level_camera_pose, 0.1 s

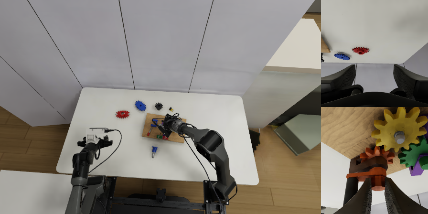R 131 1016 449, 35 86 36, -70 -1 72, 15. L -309 906 325, -3 73 68, -100 -1 -3, 69. Camera 1091, 1 87 49, 100 -1 0
R533754362535586536430499572015 L423726331497573568400499497069

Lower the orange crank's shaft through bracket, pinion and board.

R533755362535586536429499571000
